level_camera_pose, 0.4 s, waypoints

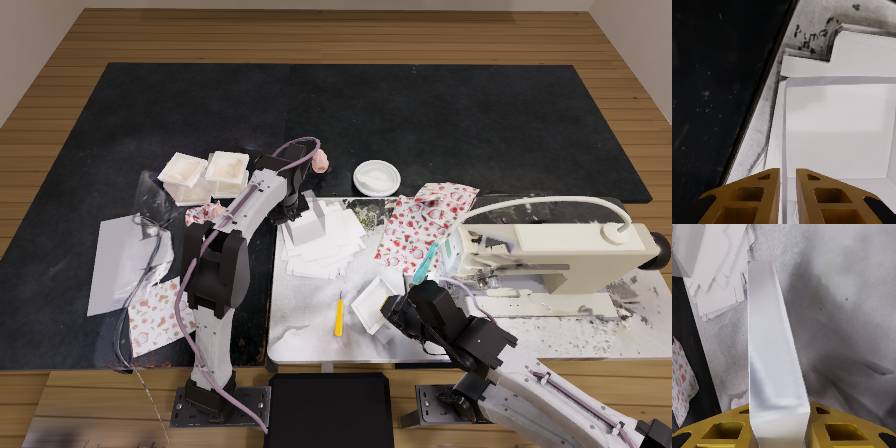R 132 774 264, -45 74 50, 71 64 -31, 17. L -122 788 519, -11 97 21, 91 1 42, 7. Camera 889, 1 85 53, 100 -1 0
R533694316455574550571564469017 L469697380489597521591501542007

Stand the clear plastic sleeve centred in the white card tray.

R534702315456575549533565431015 L469692380489597521591501541000
